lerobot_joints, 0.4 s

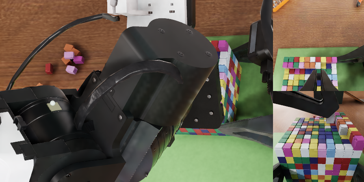R joints 15 135 48 58 -74 -28, 326 10 28, -2 99 -14, 100 2 0, 81. L joints -47 95 47 -6 -34 -35, 331 40 95, 75 3 -66, 2 -100 -2, 6. Camera 25 -203 698, 37 41 -83, 18 -91 -37
{"right_j1.pos": 15.4, "right_j2.pos": 134.7, "right_j3.pos": 47.7, "right_j4.pos": 57.9, "right_j5.pos": -74.0, "right_j6.pos": -28.4, "right_grip.pos": 85, "left_j1.pos": -46.9, "left_j2.pos": 94.6, "left_j3.pos": 47.4, "left_j4.pos": -5.6, "left_j5.pos": -34.4, "left_j6.pos": -35.4, "left_grip.pos": 6}

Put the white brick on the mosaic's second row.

{"right_j1.pos": 15.4, "right_j2.pos": 134.7, "right_j3.pos": 47.7, "right_j4.pos": 57.9, "right_j5.pos": -74.0, "right_j6.pos": -28.4, "right_grip.pos": 83, "left_j1.pos": -47.5, "left_j2.pos": 94.6, "left_j3.pos": 47.6, "left_j4.pos": -4.3, "left_j5.pos": -34.1, "left_j6.pos": -34.9, "left_grip.pos": 3}
